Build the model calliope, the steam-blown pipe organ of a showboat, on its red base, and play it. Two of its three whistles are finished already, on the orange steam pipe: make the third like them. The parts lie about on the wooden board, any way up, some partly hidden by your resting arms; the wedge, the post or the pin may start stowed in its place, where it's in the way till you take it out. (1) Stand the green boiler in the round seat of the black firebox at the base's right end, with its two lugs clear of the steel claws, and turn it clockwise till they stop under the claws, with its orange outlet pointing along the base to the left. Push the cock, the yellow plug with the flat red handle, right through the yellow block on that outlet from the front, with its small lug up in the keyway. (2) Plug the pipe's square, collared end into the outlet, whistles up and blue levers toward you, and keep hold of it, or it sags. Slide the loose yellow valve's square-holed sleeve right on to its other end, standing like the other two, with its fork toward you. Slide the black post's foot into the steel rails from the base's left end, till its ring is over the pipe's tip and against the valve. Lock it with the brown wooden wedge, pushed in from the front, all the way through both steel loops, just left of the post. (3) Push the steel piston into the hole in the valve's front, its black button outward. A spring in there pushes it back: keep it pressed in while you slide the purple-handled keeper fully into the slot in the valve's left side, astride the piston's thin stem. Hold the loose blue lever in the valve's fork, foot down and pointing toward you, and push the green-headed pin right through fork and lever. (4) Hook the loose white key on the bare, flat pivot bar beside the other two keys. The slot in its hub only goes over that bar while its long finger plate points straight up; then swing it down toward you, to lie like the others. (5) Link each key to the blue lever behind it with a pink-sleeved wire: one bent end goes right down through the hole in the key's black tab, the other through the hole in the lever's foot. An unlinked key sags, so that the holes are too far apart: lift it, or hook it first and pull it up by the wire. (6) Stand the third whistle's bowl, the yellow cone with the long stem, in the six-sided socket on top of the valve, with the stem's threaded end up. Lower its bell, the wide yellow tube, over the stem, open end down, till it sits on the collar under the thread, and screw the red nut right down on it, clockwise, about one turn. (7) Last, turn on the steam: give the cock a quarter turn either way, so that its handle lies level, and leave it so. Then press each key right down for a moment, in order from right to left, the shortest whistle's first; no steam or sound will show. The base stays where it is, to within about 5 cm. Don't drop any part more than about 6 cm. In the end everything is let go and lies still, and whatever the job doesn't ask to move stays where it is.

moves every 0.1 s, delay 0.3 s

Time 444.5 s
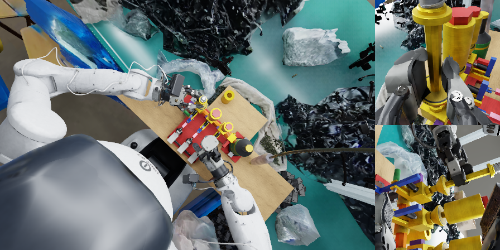C585 R510678254447500585533408521100e559635136 L516677284596498473473503404014e378660301

L501502500
L500503500
L500503500
L500503500
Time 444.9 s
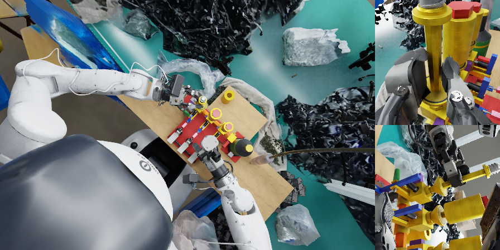C585 R510678254447500585533408521100e559635136 L516678284596497472472503404014e378661300

L500503500
L500502500
L500502500
hold
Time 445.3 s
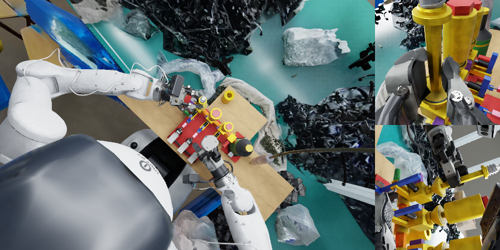C585 R510678254447500585533408521100e559635136 L516679284596497472472503404014e378661300

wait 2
L500502500499502500490
L500504501498503500490
L501503502
L501502501
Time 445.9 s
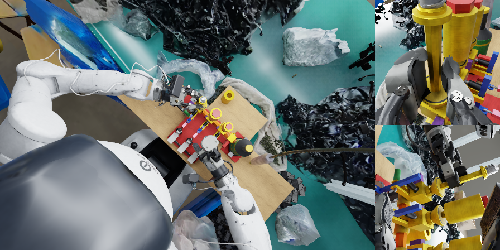C585 R510678254447500585533408521100e559635136 L516680284596497472472503404014e378661300

L500502500
L500502500
L500502500
L500502500
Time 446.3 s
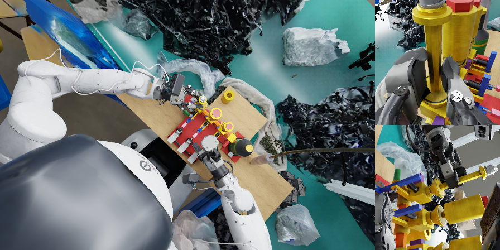C585 R510678254447500585533408521100e559635136 L516680285595496470470501405014e379661300

L500502500
L500502500
L500502500
hold
hold
hold
hold
L500501500
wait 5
L500500500500500500514
L500500500500500500514
L500500500500500500512
L501496499
L501496499
L500496500
L500495500
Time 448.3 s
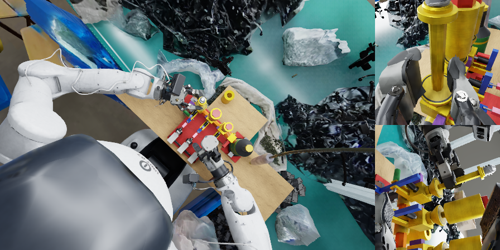C585 R510678254447500585533408521100e559635136 L516681285595498470470501405026e379661300

L500495500
L500496500
L500496500
L500496500
L500495499
L500495499
L500496500
L500497500
L500497500
L500497500
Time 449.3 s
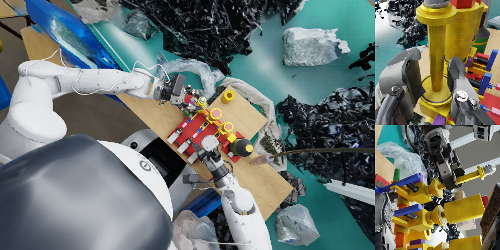C585 R510678254447500585533408521100e559635136 L516681285595497470470501405026e379661300

L500497500
L500497500
L500497500
L501498501
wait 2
R500494505499500499477 L493499503
R500487510499501499477 L485499505
R500475517499501498485 L481501506
R499471521498500497500 L482501505
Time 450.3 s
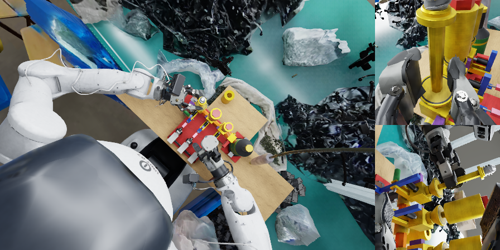C585 R510678254447501585532408522096e559635136 L516680285595497470470501405026e379661300

R499476515499500497500 L488501503
R498475515499500496500 L493499501
R499473519498500496500 L496496501
R499465523499500495500 L496495501
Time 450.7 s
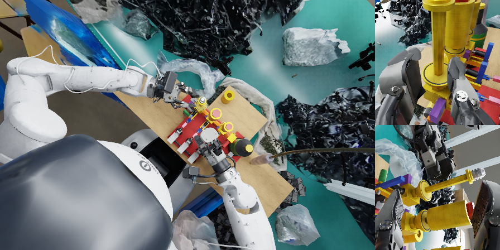C585 R510671260448506585530408525078e560634137 L509681287595497470470501405026e374657301

R498477514499500497500 L497496500
R498476514500500496500 L494494501
R499474518498501495500 L491490503
R498465522499501494500 L489488504e489490499
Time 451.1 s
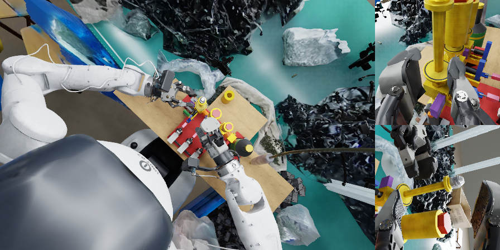C585 R511661267449512585525407528078e562632140 L508680288595497470470501405026e372655301

R497476514500500496500 L492492502e492495497
R498476514500500494500e505502514 L495496501
R499475518497501493500e506501519 L496496500
R499466522499502492500 L496495500
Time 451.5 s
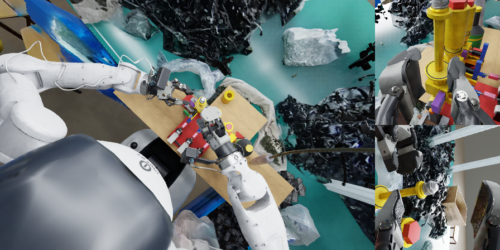C585 R511652274452517586520407530078e564631145 L504676289595497470470501405026e370652301

R500477515500501495500 L497497500
R500477515500501493500
R501476519497502490500
R500466524498502489500
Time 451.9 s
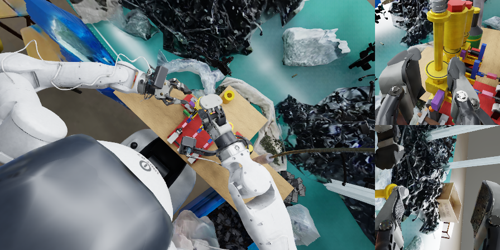C585 R511643281455524586513406533078e567630153 L503675289595497470470501405026e368650301

R500477516500501493500
R501478516500502491500
R502478521498504487500
R500473521500503488500e500486533
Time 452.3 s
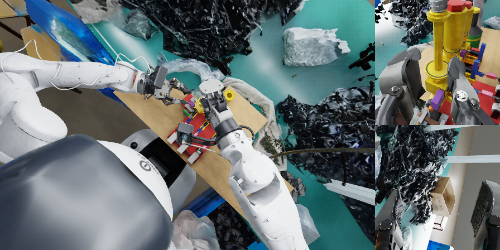C585 R511634288461532586503407536078e569625163 L503675289595497470470501405026e368650301

R500476521499503486500e498483535
R502478525498504483500
R501478527498504481500
R502483527498505481500
